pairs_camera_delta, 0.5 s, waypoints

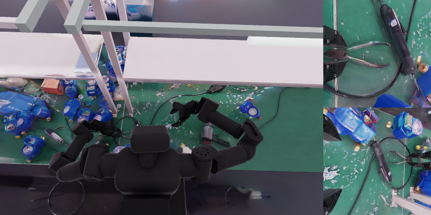R 67 82 1242, -59 41 70, -6 -88 46, 86. L -324 206 1377, 60 39 69, -5 89 -46, 26. Camera 1355, 2 -46 -89

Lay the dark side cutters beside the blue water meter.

R: position x=+0 y=+0 z=+0 grip=-1 | L: position x=-3 y=+6 z=+11 rotation rx=+0.1 ry=+0.1 rz=+0.0 grip=-26
